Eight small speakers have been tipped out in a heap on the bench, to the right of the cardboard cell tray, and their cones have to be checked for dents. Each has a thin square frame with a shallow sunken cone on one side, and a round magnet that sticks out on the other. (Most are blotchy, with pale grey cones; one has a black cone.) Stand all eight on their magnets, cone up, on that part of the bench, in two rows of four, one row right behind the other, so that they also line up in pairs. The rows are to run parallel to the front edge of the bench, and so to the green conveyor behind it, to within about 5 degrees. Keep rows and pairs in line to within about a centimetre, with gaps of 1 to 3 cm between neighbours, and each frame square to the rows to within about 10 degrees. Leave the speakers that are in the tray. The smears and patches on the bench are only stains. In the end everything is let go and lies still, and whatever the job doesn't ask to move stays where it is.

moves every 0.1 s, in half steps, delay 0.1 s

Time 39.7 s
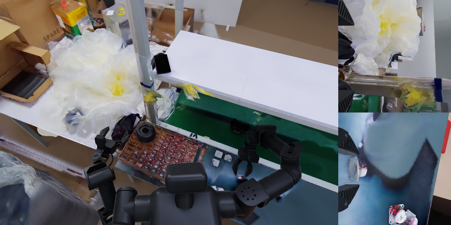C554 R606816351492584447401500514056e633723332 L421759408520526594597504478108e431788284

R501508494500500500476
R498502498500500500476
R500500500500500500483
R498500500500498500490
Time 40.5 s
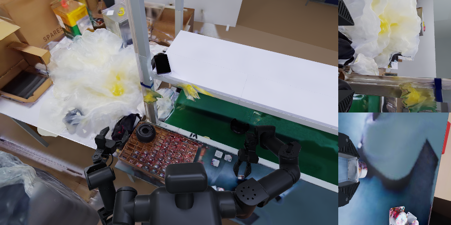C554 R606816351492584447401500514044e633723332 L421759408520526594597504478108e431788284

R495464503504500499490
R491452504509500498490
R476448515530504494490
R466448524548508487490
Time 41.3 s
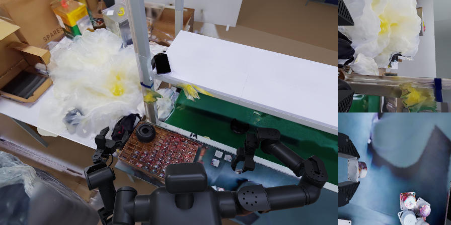C554 R599803356499598480402504522044e643715310 L421759408520526594597504478108e431788284

hold
hold
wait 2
R493504505509486506490
R486510509516474510490
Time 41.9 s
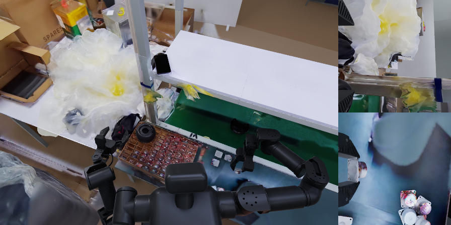C554 R598803357499599483402502518044e644715308 L421759408520526594597504478108e431788284

R484510509522466513490
R483508511525460516490
R483508511526460514490
R483508511528458514490
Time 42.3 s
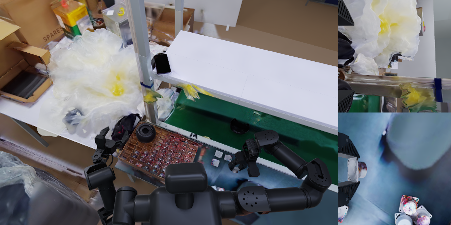C554 R595806359491600500401491489044e644715305 L421759408520526594597504478108e431788284

R482506508527456516490
R484506509527458516490
R484506509528460514490
R483508505524462513490
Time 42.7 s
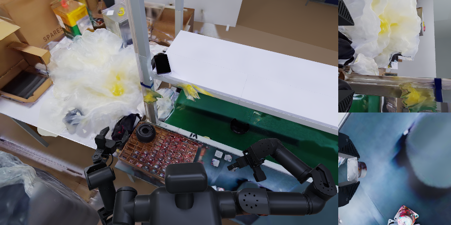C554 R592808362477596516411486456044e645715297 L421759408520526594597504478108e431788284

R481508504523462515490
R481510504525462516490
R480514500525460516490e499488447
R481518494523458515490e497480456
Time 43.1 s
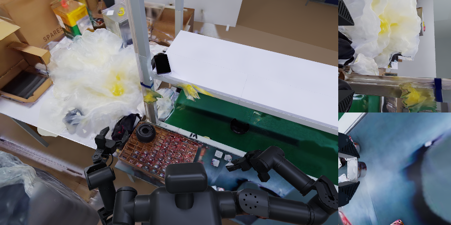C554 R588808366460588526430489429044e645716287 L421759408520526594597504478108e431788284

R488522489522460513490
R489522494519464514490
R491522494516472512490
R495522497512478509490
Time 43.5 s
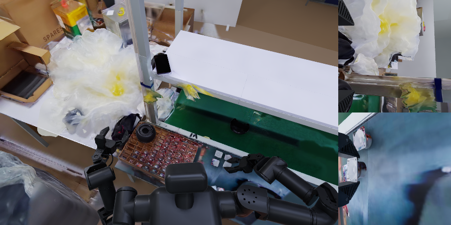C554 R585811366445579528453498412044e645715282 L421759408520526594597504478108e431788284

R493522494507486506490
R498524498502494502490
R498520498
R500516498
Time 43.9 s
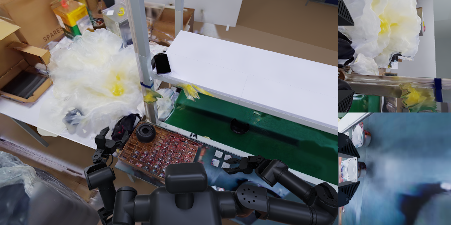C554 R583815366440576527459500409044e645715284 L421759408520526594597504478108e431788284

R501510496498500500514
R501506496500500500509
R500504498500500500506
R503504496e501492506
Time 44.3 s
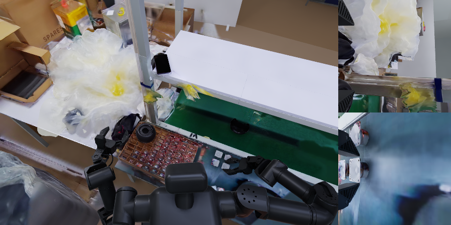C554 R583815366440576527459500409052e645715285 L421759408520526594597504478108e431788284

R503504496
R501504496
hold
hold
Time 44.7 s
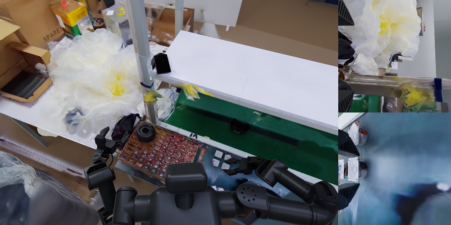C554 R583816366441576526459500409052e645714285 L421759408520526594597504478108e431788284

hold
R505486497
R511468496
R507466467500496500490
R499472438502490500491
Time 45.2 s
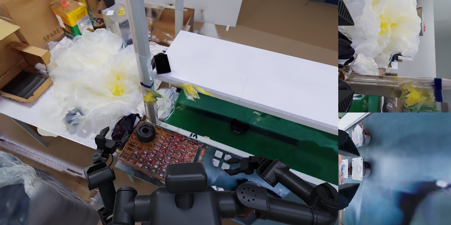C554 R585811363440576526461500408050e644712280 L421759408520526594597504478108e431788284

R491486408500486502493
R488494393500484502500e484454441
R485500388500484502500e482446451
R487504387498484502500
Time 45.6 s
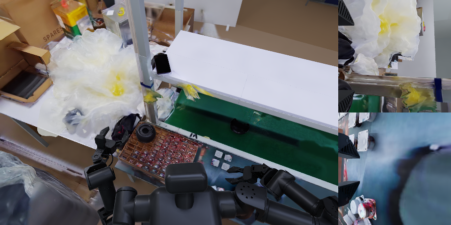C554 R582809343437575519472501404044e641706268 L421759408520526594597504478108e431788284

R486504409498486502500
R487506428497488504500
R485508456500492502500e499482504
R487514473498496500500e503488513
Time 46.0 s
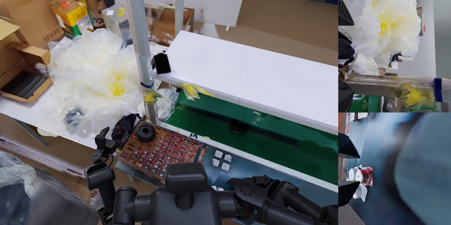C554 R579810329434574514480501402043e639701263 L421759408520526594597504478108e431788284

R491508484
R495502493
R499500496
hold
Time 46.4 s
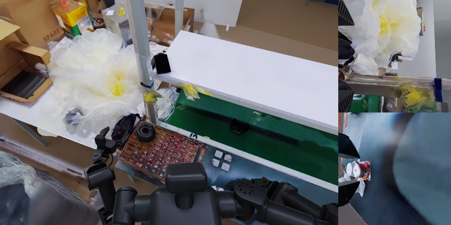C554 R578811328434574513481500402043e640700265 L421759408520526594597504478108e431788284

hold
R486514499
R475528501
R473526501
R478520499
R484516501
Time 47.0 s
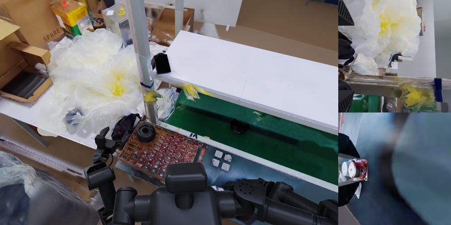C554 R574815328434574513481500402043e641703269 L421759408520526594597504478108e431788284

R488512499
R494506501500500500477
R500502500500500500477e502496511
R500500500500500500484e502496509
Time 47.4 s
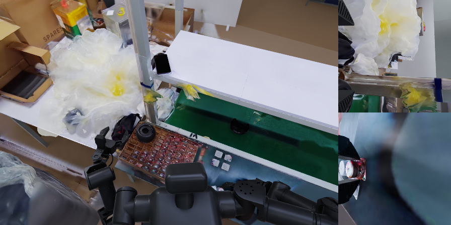C554 R573817328434574513481500402034e642704271 L421759408520526594597504478108e431788284

R500502498500500500488
R500500500500500500488
R500500500500500500488
R506494501
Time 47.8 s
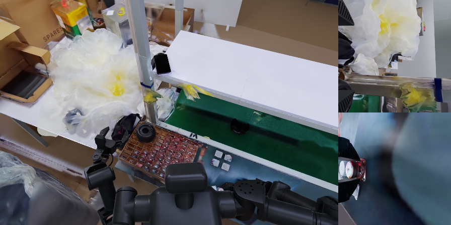C554 R572817328434574513481501402034e642703271 L421759408520526594597504478108e431788284

R509486504
R510468510496504499490
R507454514493506496490
R502450531482518486490
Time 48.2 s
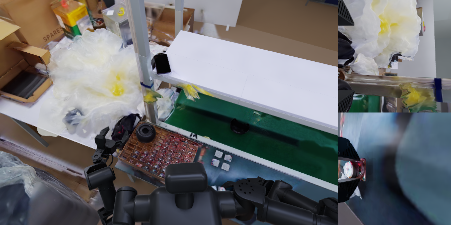C554 R574811329435575512479497402034e641701270 L421759408520526594597504478108e431788284

R493448542472530478490
R486454540475526481490e515506544
R488468538481518484490e519516563
R495486522490508490490
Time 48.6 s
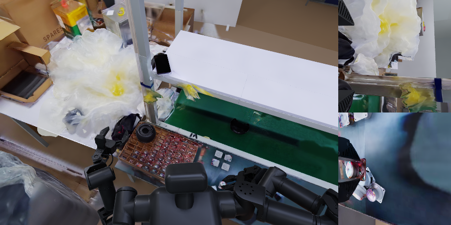C554 R574804336449586506457481412034e642701273 L421759408520526594597504478108e431788284

R495492515
hold
hold
hold
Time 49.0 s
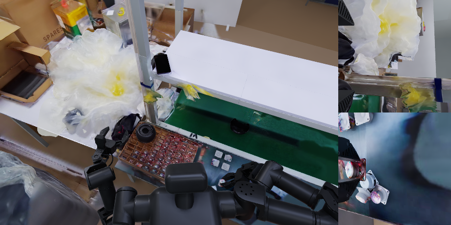C554 R573803337450586507457482412034e644703278 L421759408520526594597504478108e431788284

hold
R514502501491510496490
R528506504479522492490
R536508512474532488490
R538506514468536485490
R540506514464540484490
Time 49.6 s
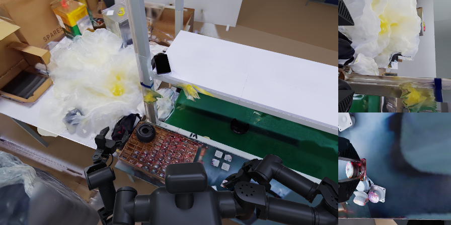C554 R580805337458591498437469429034e645706286 L421759408520526594597504478108e431788284

R539506518464542484490
R539508516464542484490
R540508514464542484490
R541510509462542484490
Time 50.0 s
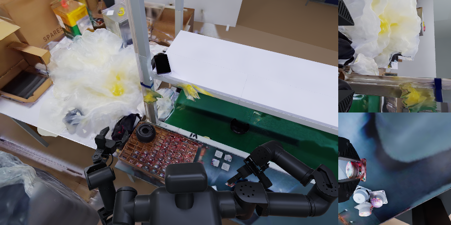C554 R587806339467593485415463462034e645711300 L421759408520526594597504478108e431788284

R541512509460542486490
R540512506460542486490
R542514505461544484490
R543516501459544483490
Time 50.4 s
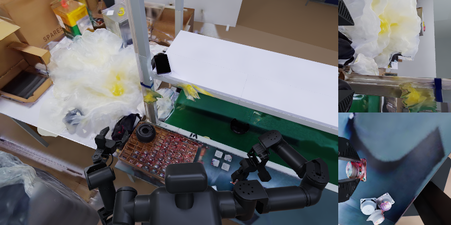C554 R595807341470590469405468500034e643716310 L421759408520526594597504478108e431788284

R541518500459544483490
R539518498461544484490
R539518498461544484490
R539520498462540484490
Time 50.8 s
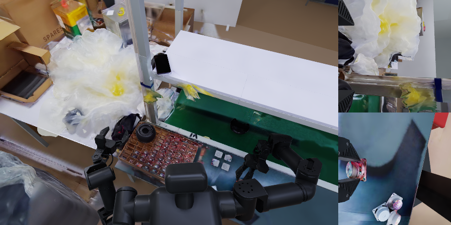C554 R603809342467582454409484537034e641721314 L421759408520526594597504478108e431788284

R537522500466536485490
R527522498477522491490
R519522498489510496490
R511518498496504497490
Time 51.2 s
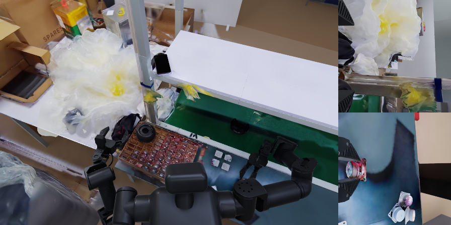C554 R608813342464576447416498554034e640725317 L421759408520526594597504478108e431788284

R507514497
R503508496498502500524
R503506496498500500524
R503504496498500500519
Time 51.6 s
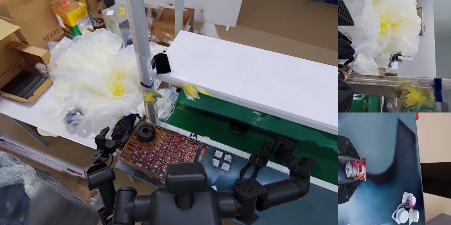C554 R609814342463576447416498555049e640726318 L421759408520526594597504478108e431788284

R503502496498500500508
hold
hold
hold
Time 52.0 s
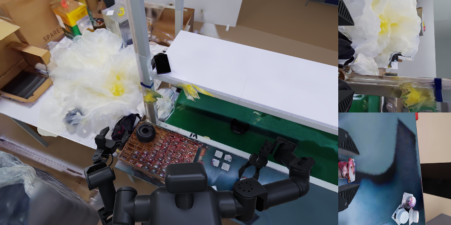C554 R609815342464576446416499555056e640724316 L421759408520526594597504478108e431788284

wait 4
R500502500512500492500
R498502500521500486500
R497494504532500482500
R497496504541498478500
R497492504546498475500
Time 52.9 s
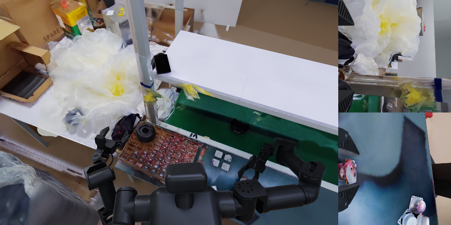C554 R610817342476590464416499554056e644716304 L421759408520526594597504478108e431788284

R493492503547498473500
R492492500547496473500
R493492496547496473500
R491494494547498473500
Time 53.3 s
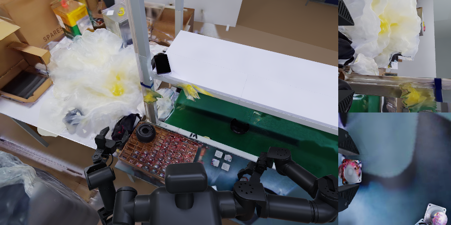C554 R610816343498600498415499553056e644705284 L421759408520526594597504478108e431788284

R487496493546498475500e481452426
R486496491544498475500e480460447
R487500483540498474500
R483502482537500479500
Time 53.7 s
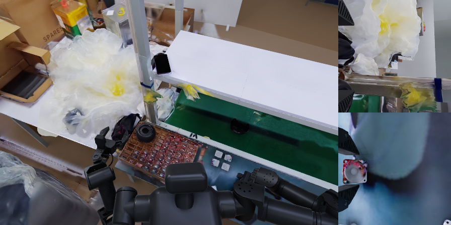C554 R611815345519592534414499551056e642699273 L421759408520526594597504478108e431788284

R486506481535500481500
R488508481532500482500
R486512479528500483500
R491512484521500486500e519568567
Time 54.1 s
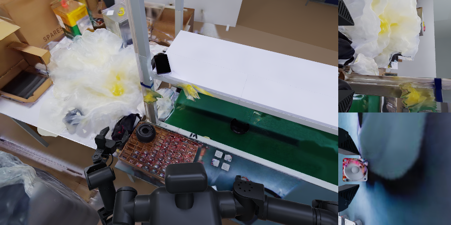C554 R610814344533575557414500551056e643705276 L421759408520526594597504478108e431788284

R490512490516498491500e515564577
R494512499509498496500
R498516502
R499504506502500500476
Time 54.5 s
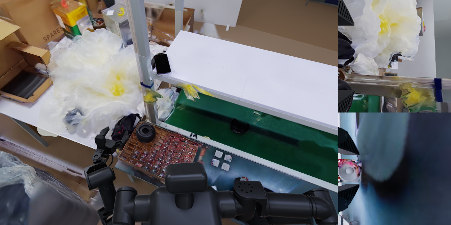C554 R609817342536570562414500550056e645714285 L421759408520526594597504478108e431788284

R499500504500500500476
R499498504500500500483
R499498504502500500490
R499498504502500500490
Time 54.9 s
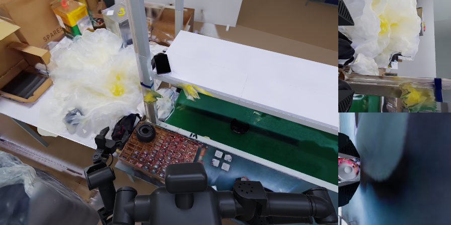C554 R609817343536570562414500550044e645715286 L421759408520526594597504478108e431788284

R500498502500500500490
R500490502
R499480504
R498462508497500504490
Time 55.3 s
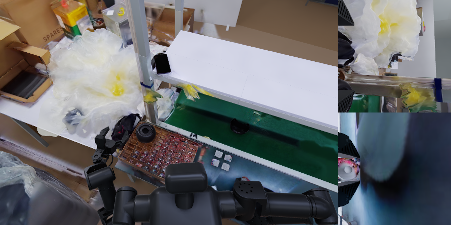C554 R609816343536570562414501550044e644711282 L421759408520526594597504478108e431788284

R498448512492500507490
R500440529477498514490
R497440542461496520490
R495438554465494521490e479420483
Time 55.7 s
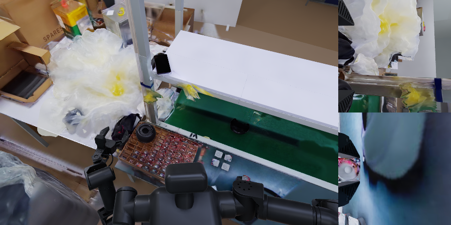C554 R609809344530583548414502550044e642698273 L421759408520526594597504478108e431788284

R490444555467494522490e490454508
R493454545481494512490e498478512
R500466539497496504490
R502486519
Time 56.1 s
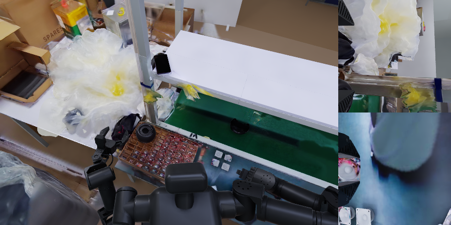C554 R608803350520592535412501548044e640691273 L421759408520526594597504478108e431788284

R501496504
R499498504
R499498504
R499498504
R501498504
R501498504
R500498502
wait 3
R497502514498514508490
R497506524497528516490
R497508534496538520490
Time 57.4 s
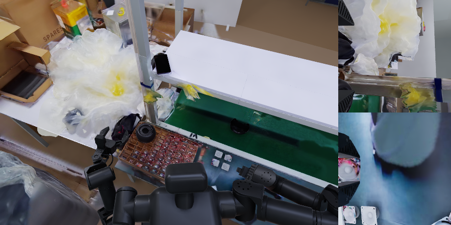C554 R608804352518593531418497557044e641694275 L421759408520526594597504478108e431788284

R497508532495546522490
R497508536495548523490
R495510532493550525490
R497508534495550525490
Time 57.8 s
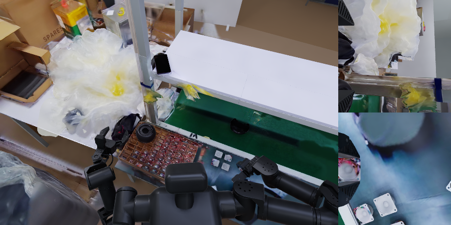C554 R607806358511597520445489583044e644700280 L421759408520526594597504478108e431788284

R495508534495548525490
R497510534495550525490
R497510534495550525490
R497510534493550525490e504514531
